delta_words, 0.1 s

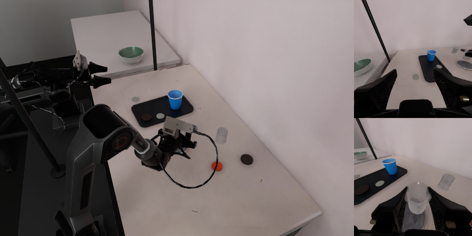R 32 621 588, 45 31 84, 89 -2 -46, 44. L -310 537 840, 89 26 37, 39 0 -92, 94. Camera 702, 0 69 73, 100 0 0

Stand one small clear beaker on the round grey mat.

R right 3 up 14 away 8 tipaway 2 tipright 1 close 14
